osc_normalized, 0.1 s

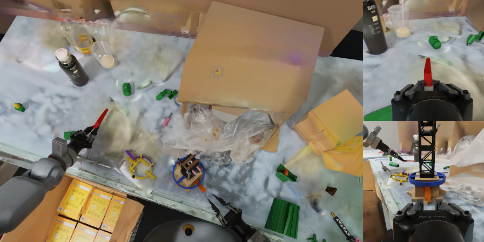R 241 -81 55, 74 62 -25, 64 -77 -1, 23. L 540 372 56, 73 -32 -60, -38 -92 3, 18. Camera 151 36 1158, 34 -1 -94, -4 -100 0

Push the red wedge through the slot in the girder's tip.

[0.000, 0.000, 0.000, 0.000, 0.000, 0.000, 0.54, -0.028, -0.034, 0.003, 0.002, 0.002, -0.020, 1.00]
